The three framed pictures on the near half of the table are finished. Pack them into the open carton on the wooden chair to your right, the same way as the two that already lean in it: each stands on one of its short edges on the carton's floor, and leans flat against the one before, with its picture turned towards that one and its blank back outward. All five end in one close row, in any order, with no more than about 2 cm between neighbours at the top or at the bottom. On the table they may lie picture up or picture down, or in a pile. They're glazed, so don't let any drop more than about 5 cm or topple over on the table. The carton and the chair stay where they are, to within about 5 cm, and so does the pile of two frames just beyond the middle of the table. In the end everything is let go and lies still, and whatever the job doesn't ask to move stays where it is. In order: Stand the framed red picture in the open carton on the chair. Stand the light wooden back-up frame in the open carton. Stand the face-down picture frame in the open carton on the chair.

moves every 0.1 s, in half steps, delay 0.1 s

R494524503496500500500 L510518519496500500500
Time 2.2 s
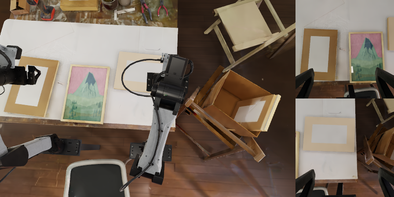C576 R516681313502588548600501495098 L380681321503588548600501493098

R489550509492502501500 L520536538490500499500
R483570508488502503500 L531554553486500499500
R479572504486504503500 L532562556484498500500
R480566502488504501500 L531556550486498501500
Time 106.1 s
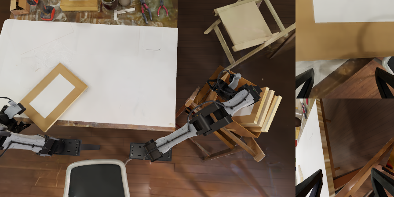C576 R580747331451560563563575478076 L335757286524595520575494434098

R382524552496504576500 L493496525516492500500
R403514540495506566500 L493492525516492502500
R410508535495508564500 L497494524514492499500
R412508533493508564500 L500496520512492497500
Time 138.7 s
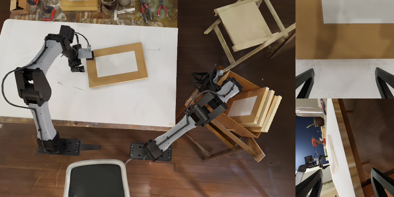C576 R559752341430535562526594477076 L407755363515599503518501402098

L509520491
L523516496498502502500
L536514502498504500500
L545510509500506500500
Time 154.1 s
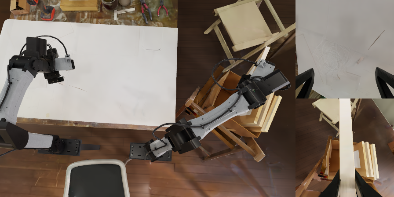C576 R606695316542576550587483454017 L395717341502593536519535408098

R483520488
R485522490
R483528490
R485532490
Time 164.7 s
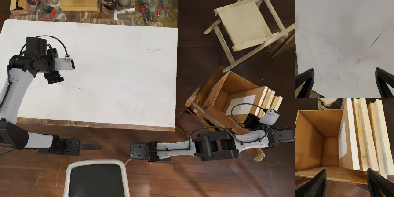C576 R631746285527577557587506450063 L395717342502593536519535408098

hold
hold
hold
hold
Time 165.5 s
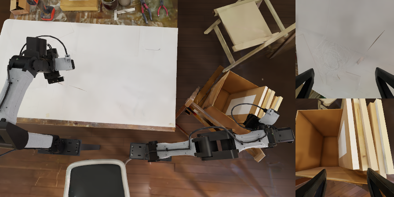C576 R631746285527578557587506450063 L395717342502593536519535408098

done
